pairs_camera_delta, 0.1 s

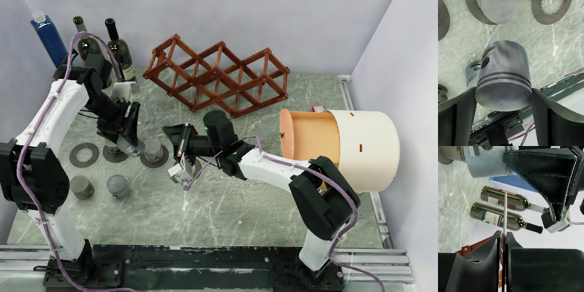R -147 -37 885, -95 -5 32, -26 -46 -85, 2. L -264 -18 900, 33 41 85, 91 9 -40, 58. Camera 944, 4 -52 -85

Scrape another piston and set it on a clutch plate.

R: position x=+34 y=-12 z=+6 rotation rx=-3.1 ry=-0.3 rz=+1.5 grip=-2 | L: position x=-62 y=+0 z=+10 rotation rx=-2.0 ry=-5.7 rz=+5.7 grip=-41
